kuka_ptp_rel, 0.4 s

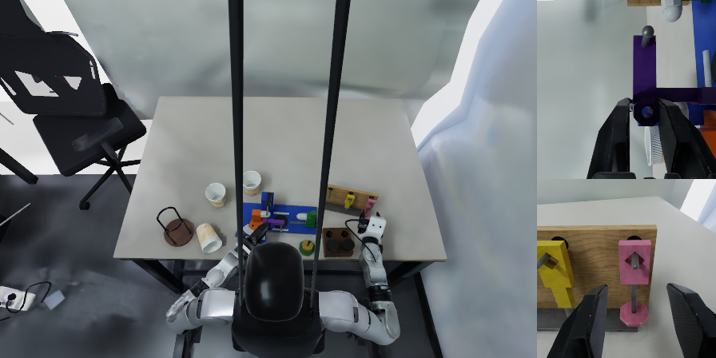R joints 5 -45 -6 -13 51 12 -18, 328 -307 100, 96 -19 -18, -20 -98 0, 38. L joints -1 44 -29 -31 59 3 -4, 269 37 110, 79 -61 -3, -2 2 -100, 18. Camera -117 3 1061, 51 3 -86, 3 -100 -2

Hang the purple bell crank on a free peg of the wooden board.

R: GRIP(40.0)
L: PTP_REL {A1 -17.49, A2 -3.19, A3 -0.80, A4 -12.45, A5 0.13, A6 7.86, A7 -31.20}
L: GRIP(4.3)
